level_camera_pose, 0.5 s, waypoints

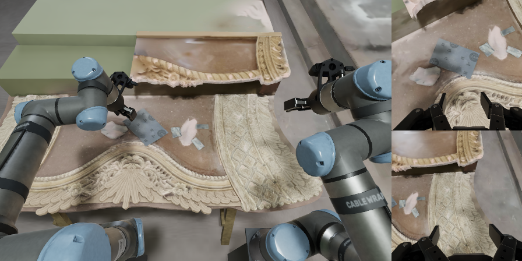R 350 561 455, -1 88 48, 100 1 1, 88. L -274 720 542, 6 97 22, 91 3 -41, 63. Camera 984, 1 84 55, 100 -2 0
R588640364499588548600501501088 L432680385506597522591503459063

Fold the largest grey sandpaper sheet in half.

L457717400501600502571501429042
